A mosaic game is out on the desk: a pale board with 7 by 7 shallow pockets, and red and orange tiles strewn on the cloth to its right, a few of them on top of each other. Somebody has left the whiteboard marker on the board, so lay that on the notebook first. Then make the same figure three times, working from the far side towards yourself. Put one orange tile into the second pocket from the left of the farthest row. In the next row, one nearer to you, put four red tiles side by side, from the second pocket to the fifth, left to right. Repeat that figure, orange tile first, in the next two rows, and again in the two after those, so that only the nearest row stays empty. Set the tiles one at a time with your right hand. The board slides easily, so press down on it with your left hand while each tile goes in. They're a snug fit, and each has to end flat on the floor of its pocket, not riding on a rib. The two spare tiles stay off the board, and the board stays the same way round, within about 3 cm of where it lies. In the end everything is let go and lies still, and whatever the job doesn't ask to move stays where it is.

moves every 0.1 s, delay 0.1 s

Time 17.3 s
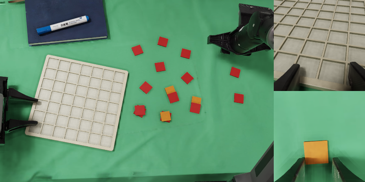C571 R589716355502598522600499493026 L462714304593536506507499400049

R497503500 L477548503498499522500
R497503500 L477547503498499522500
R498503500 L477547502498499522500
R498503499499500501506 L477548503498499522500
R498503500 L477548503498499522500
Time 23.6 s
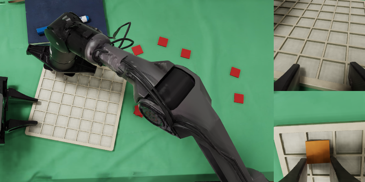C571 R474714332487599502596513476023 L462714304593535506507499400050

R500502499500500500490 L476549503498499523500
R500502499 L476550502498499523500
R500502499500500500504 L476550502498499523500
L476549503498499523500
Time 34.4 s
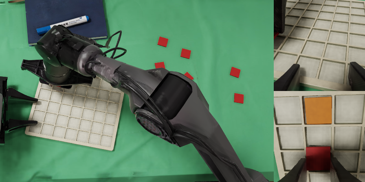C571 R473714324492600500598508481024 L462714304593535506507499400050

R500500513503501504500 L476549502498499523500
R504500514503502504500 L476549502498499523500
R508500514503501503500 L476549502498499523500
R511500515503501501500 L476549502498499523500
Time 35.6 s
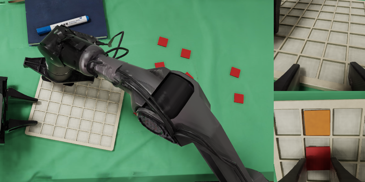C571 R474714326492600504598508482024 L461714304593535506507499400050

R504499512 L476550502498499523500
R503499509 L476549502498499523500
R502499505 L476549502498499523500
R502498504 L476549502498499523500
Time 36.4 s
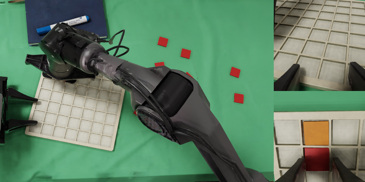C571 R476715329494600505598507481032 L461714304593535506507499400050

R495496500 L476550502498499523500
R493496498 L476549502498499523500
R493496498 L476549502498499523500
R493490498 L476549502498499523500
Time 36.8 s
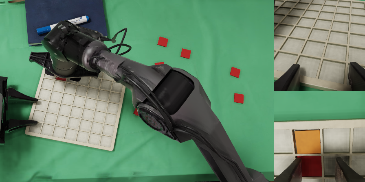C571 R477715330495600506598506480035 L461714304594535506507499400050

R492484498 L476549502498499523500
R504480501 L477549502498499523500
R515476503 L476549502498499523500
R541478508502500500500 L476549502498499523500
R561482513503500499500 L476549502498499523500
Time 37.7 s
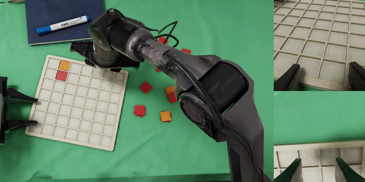C571 R505707336499600508597503477035 L461714304594535506507499400050

R580495520508500497500 L476549502498499523500
R580496520508500496500 L476549502498499523500
R579498520507499496500 L476549502498499523500
R579499520507499497500 L476549502498499523500
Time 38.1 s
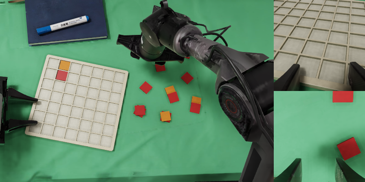C571 R533707342504599515597500474035 L461714304594535506507499400050

R569501517506499498500 L476550502498499523500
R559503515505499499500 L476550502498499523500
R535507510504498499500 L476550502498499523500
R515511506503497500500 L476549502498499523500
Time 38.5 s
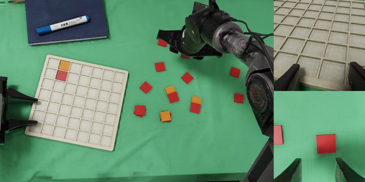C571 R558708348508598519596498472035 L461714304594535506507499400050

R502509503502497500500 L476549502498499523500
R498507501 L476549502498499523500
R499504500 L477549502498499523500
R499502500 L476549502498499523500
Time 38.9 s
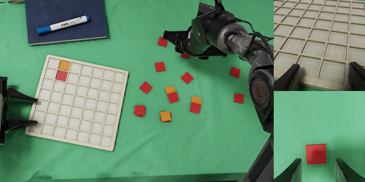C571 R558710349508597521596498473035 L461714304594535506507499400050

R499502500 L476549502498499523500
R498502500 L476550502498499523500
R498501500 L476550502498499523500
L476550502498499523500
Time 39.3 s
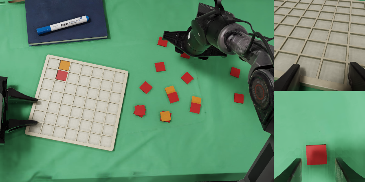C571 R558710349507597521597498474035 L461714304594535506507499400050

L476549502498499523500
L476549502498499523500
R498508498 L476549502498499523500
R497516497500498501500 L476549502498499523500
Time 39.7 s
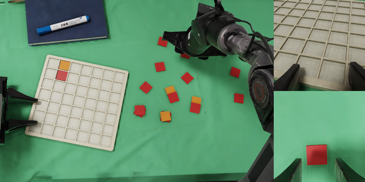C571 R558711349507597522597499475035 L461714304594535506507499400050

R497518497 L477549502498499523500
R498515499 L476549502498499523500
R499509499 L476550502498499523500
R500505498 L476550502498499523500
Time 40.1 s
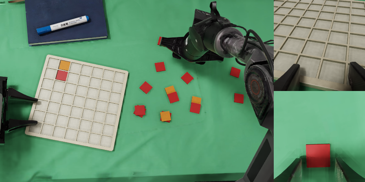C571 R558716348506598521597499476035 L461714304594535506507499400050

R501503497 L476549502498499523500
R501503495 L476549502498499523500
R501503495499501500485 L476549502498499523500
R501503496499501499485 L477549502498499523500
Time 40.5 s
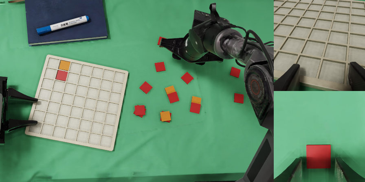C571 R558716348506597523598499478027 L461714304594535506507499400050

R500503496499502500493 L477549502498499523500
R500503496 L476549502498499523500
R500503496 L476550502498499523500
R500503496 L476550502498499523500
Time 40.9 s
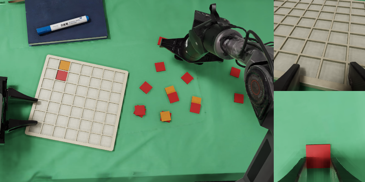C571 R558716348506597523597499477024 L461714304594535506507499400050

R500503496499501500506 L476550502498499523500
R500503496 L476549502498499523500
R500503496 L476549502498499523500
R500503496 L476549502498499523500
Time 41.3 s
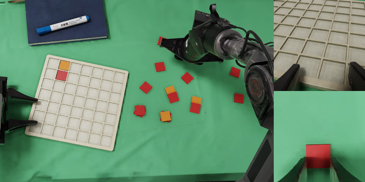C571 R558716348506597523597500477024 L461714304594535506507499400050

R500503496 L477549502498499523500
R500503496 L476549502498499523500
R500503496 L476550502498499523500
R500503496 L476550502498499523500
R500495497 L476550502498499523500
R500487498 L476549502498499523500
R489482495498500500490 L476549502498499524500
R476476493 L477549502498499523500
R453475491499500502504 L477549502498499523500
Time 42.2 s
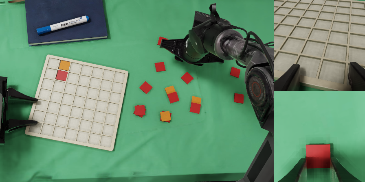C571 R557715346507598521597498477024 L461714304594535506507499400050

R437476490499501504500 L476549502498499523500
R427480487497501506500 L476550502498499523500
R423483485496501508500 L476550502498499524500
R423487483495501508500 L476550502498499524500
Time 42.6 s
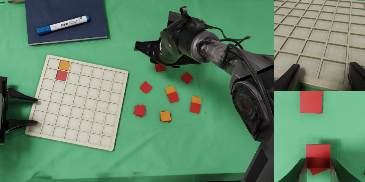C571 R534709340502598517598501480024 L461714304594535506507499400050

R423491481494501508500 L476550502498499523500
R422493480493501508500 L476550502498499523500
R422494480493501508500 L476550502498499524500
R422495480494501508500 L476550502498499523500
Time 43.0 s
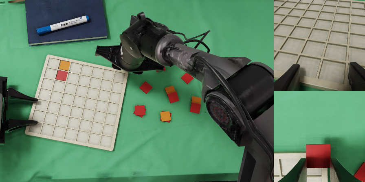C571 R513709334496599511598506481024 L461714304594535506507499400050

R423496479494501507500 L476550502498499523500
R431498481495501506500 L476550502498499524500
R438499483496501505500 L476550502498499524500
R454501488497501503500 L476550502498499523500
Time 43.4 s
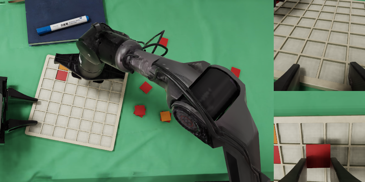C571 R489710327490599506598511481024 L461714304594535506507499400050

R465502492 L476550502498499523500
R479503497 L476550502498499524500
R487505501 L476550502498499524500
R494503504 L476550502498499523500
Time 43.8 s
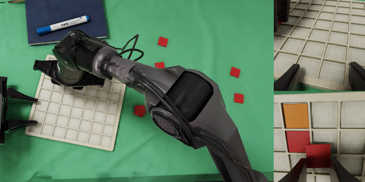C571 R479714324489599504598511481024 L461714304594535506507499400050

R498501505 L476550502498499523500
R504501505 L476550502498499524500
R508502505 L476550502498499524500
R512502506501501500500 L476550502498499523500
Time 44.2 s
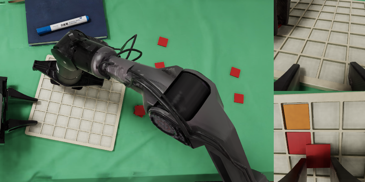C571 R479714324489599504597512481024 L461714304594535506507499400050

R515502507 L476550502498499523500
R513502508502501496500 L476550502498499524500
R511502510503500494500 L476550502498499524500
R508501508502500495500 L476550502498499523500
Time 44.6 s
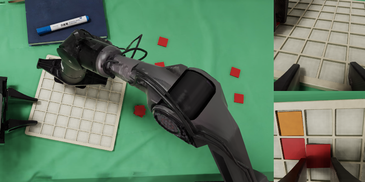C571 R481714325489599506597512480024 L461714304594535506507499400050

R505500506501501497500 L476550502498499523500
R504500503 L476550502498499524500
R504500503 L476550502498499524500
R504500503 L476550502498499523500
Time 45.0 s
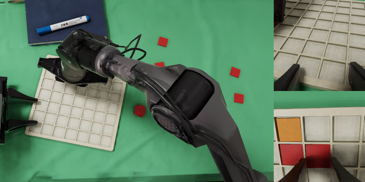C571 R482714326490599507598511481024 L461714304594535506507499400050

R504500503 L476550502498499523500
R503500502 L476550502498499524500
R503500502 L476550502498499524500
R503500502 L476550502498499523500
R503500502 L476550502498499523500
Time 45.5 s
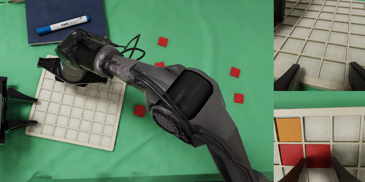C571 R482714326491599507598510481024 L461714304594535506507499400050

R503500502 L476550502498499524500
R503500502 L477549502498499524500
R503500502 L476549502498499523500
R503500502 L476550502498499524500
R502500502 L476550502498499524500
R502500502 L476550502498499523500
R502500502500500499514 L476550502498499523500
R502500502500500499511 L476550502498499524500
R501500501500500500505 L476550502498499524500
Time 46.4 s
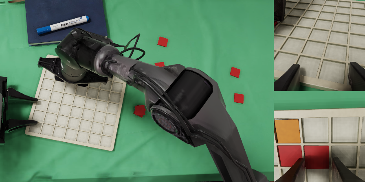C571 R485715328495600507598507480035 L461714304594535506507499400050

R492496497 L476550502498499523500
R490497494500498503500 L476550502498499523500
R490497494500498503500 L476550502498499524500
R490491495 L476550502498499524500
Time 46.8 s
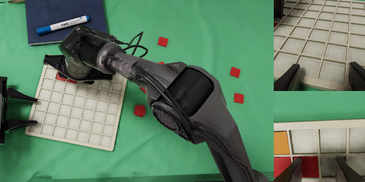C571 R485715329495600507598506479035 L461714304594535506507499400050

R491486496 L476550502498499524500
R502480500 L476550502498499524500
R512476503501499501500 L476550502498499523500
R534478507503495500500 L476550502498499523500
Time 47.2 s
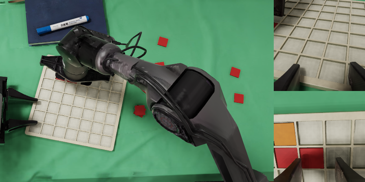C571 R484712327493600507598508480035 L461714304594535506507499400050

R553484509504492498500 L476550502498499524500
R569490513505488496500 L476550502498499524500
R573493517508485496500 L476550502498499523500
R575495518510483496500 L476550502498499523500
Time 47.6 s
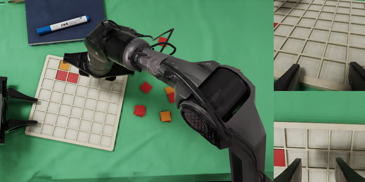C571 R504707330496599509599505490035 L461714304594535506507499400050

R574497518510482495500 L476550502498499524500
R571499517510482496500 L476550502498499524500
R569500516509483496500 L476550502498499524500
R558503514508487497500 L476550502498499523500
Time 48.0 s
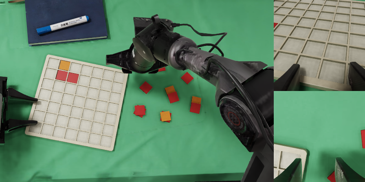C571 R525707335497599516600502506035 L461714304594535506507499400050

R548505512506490498500 L476550502498499523500
R528509509504494499500 L476550502498499524500
R512511506503496500500 L476550502498499524500
R503507504502497500500 L476550502498499524500
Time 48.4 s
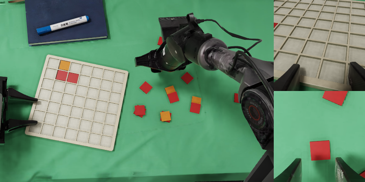C571 R539709338497598521599500515035 L461714304594535506507499400050

R501506502 L476550502498499524500
R502504501 L476550502498499524500
R502503501 L476550502498499523500
R502503501 L476551502498499524500
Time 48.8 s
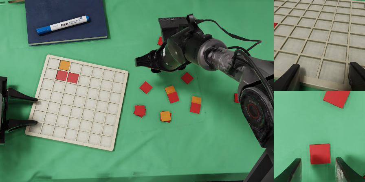C571 R539710338497598521599500516035 L461714304594535506507499400050

R502502501 L476551502498499524500
R502502500 L476550502498499524500
R501502500 L476550502498499524500
R501501500 L476551502498499524500
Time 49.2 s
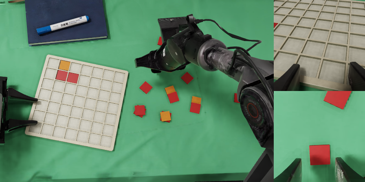C571 R539711339497598521598499517035 L461714304594535506507499400050

L476551502498499523500
L476551502498499524500
L476551502498499524500
R501508498501499500500 L476551502498499524500
R502516496501498500500 L476551502498499524500
R502518496 L476551502498499524500
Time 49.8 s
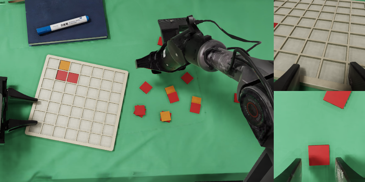C571 R540713338497597522598499519035 L461714304594535506507499400050

R501515498 L476551502498499524500
R500509499 L476551502498500524500
R500505498 L476551502498499524500
R501503497 L476551502498499524500
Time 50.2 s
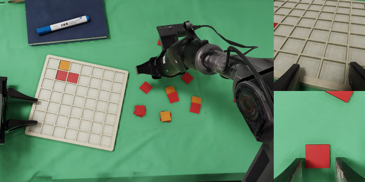C571 R540716337497597522598499521035 L461714304594535506507499400050

R501503495 L476551502498499524500
R501503495499501501485 L476551502498499524500
R501504496499501500485 L476551502498499524500
R502503496498502500493 L476551502498499524500
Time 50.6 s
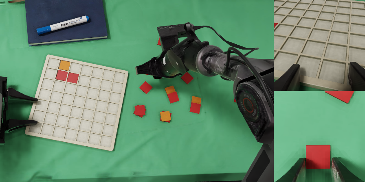C571 R540716337496597524598499521026 L461714304594535506507499400050

R502503495498502500500 L476551502498499524500
R502503495 L476551501498499524500
R502503496 L476551502498500524500
R502503496498502500506 L476551502498499524500
R502503496 L476551502498499524500
R502503496 L476551502498499524500
R502503496 L476551502498499524500
R502503496 L476551502498499524500
R502503496 L475552502498500524500
R502503496 L475552502498500524500
R502503496 L476551502498499524500
R502503496 L476551502498499524500
R502503496 L476551502498499524500
R502495497 L476551502498499524500
R501487498 L476551502498499524500
R490481495498502500490 L476551502498499524500
R477475495498502501490 L476551502498499524500
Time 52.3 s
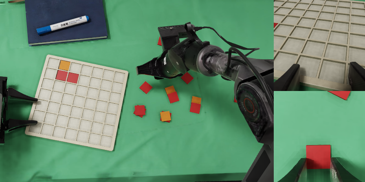C571 R541716336497598522598499519024 L461714305594534506507499400050

R452473495498507504504 L476551502498499524500
R433474494497512506500 L476552502498499524500
R422479490494517508500 L475552502498499524500
R419485486491519509500 L475552502498499524500
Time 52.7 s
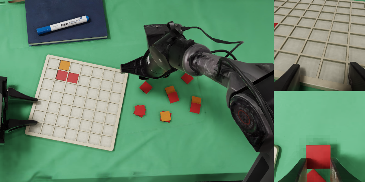C571 R527710332496598517599502512024 L461714305594534506507499400050

R419491483490520509500 L476551502498499524500
R419494482490520508500 L476551502498499524500
R427496484492516507500 L476551502498499524500
R434498485493513506500 L476551502498499524500
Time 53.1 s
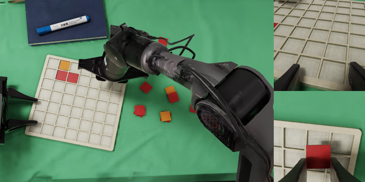C571 R502709327491599508599509491024 L461714305594534506507499400050

R450500490496509504500 L476551502498499524500
R462503492498505503500 L476552502498499524500
R476504498500503502500 L476552502498499524500
R484505502 L476551502498499524500
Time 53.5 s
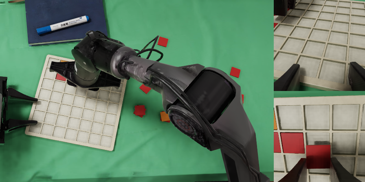C571 R488713322489599503598511481024 L461714305594534506507499400050

R491503505 L476551502498499524500
R495501506 L476551502498499524500
R500501505 L476551502498499524500
R504501505 L476551502498499524500
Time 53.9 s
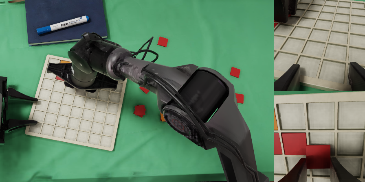C571 R487714322490599503597511480024 L461714305594534506507499400050

R508501506501500501500 L476551502498499524500
R511502507502499499500 L476552502498499524500
R510502508502499496500 L476552502498499524500
R508502509503499494500 L476551502498499524500
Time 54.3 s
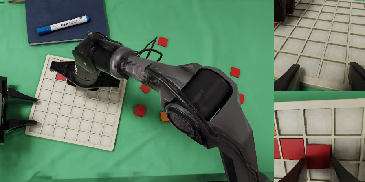C571 R489714324489599505597512480024 L461714305594534506507499400050

R506501507503500495500 L476551502498499524500
R504501505502500496500 L476551502498499524500
R504501503 L476551502498499524500
R504501502 L476551502498499524500
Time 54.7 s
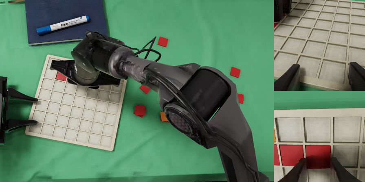C571 R489714325490599507598511481024 L461714305594534506507499400050

R504500503 L476551502498499524500
R504500502 L476552502498499524500
R503500502 L476552502498499524500
R503500502 L476551502498499524500
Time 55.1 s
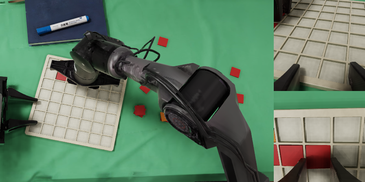C571 R489714325491599507598510481024 L461714305594534506507499400050

R503500502 L476551502498499524500
R503500502 L476551502498499524500
R503500502 L476551502498499524500
R503500502500500500514 L476552502498499524500
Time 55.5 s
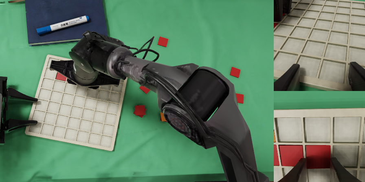C571 R489714325492599507598509481024 L461714305594534506507499400050

R503500502500500500511 L476552502498499524500
R502500502500500500505 L475552502498499524500
R495497498 L476551502498499524500
R491497495 L476551502498499524500
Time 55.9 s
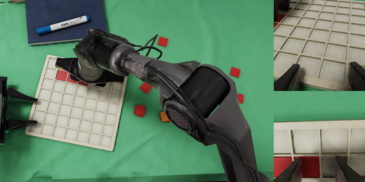C571 R492715328495600507598507480035 L461714305594534506507499400050

R491497495 L476551502498499524500
R492491496 L476551502498499524500
R493485497 L476552502498499524500
R505481497501498501500 L476552502498499524500
